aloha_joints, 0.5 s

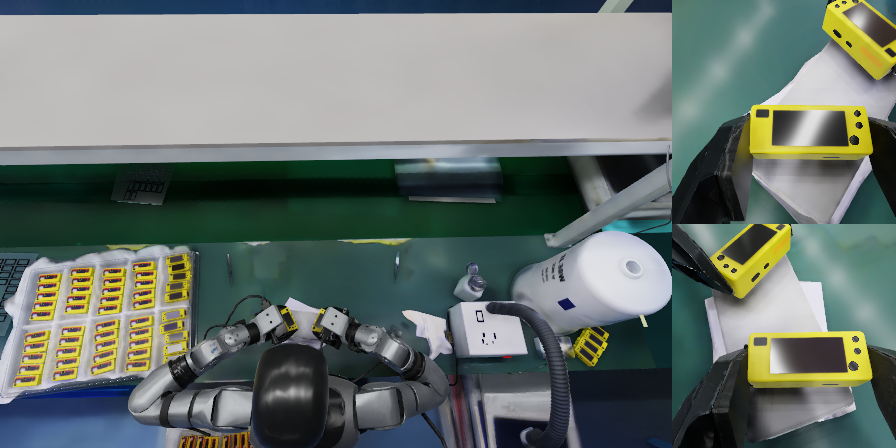R joints -15 -46 11 -58 55 68 8, 188 -25 91, 35 73 -59, 90 -44 -1, 60. L joints -5 81 -10 -53 -65 37 -7, 194 61 89, 38 -72 -59, -88 -48 2, 60. Camera 50 -46 1017, 41 -2 -91, -1 -100 2
[-0.089, 1.417, -0.172, -0.920, -1.142, 0.641, -0.114, 0.75, -0.268, -0.795, 0.184, -1.016, 0.966, 1.188, 0.140, 0.75]

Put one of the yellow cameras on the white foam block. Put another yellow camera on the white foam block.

[-0.084, 1.446, -0.197, -0.930, -1.133, 0.602, -0.102, 0.60, -0.255, -0.852, 0.234, -1.033, 1.010, 1.101, 0.081, 0.60]
